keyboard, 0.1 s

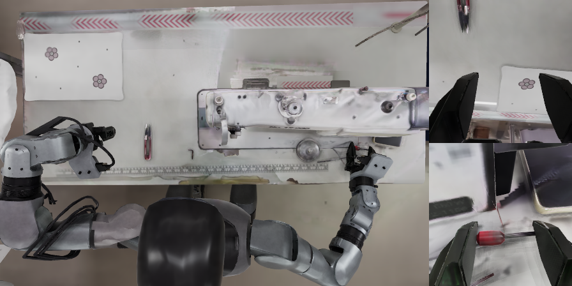R 407 751 -34, 23 54 81, 96 0 -27, 48. L -296 618 10, 0 99 17, -100 1 -7, 54. Camera 768, -3 100 -3, 100 3 0

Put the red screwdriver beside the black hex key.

R> a1 r2 s2 x44
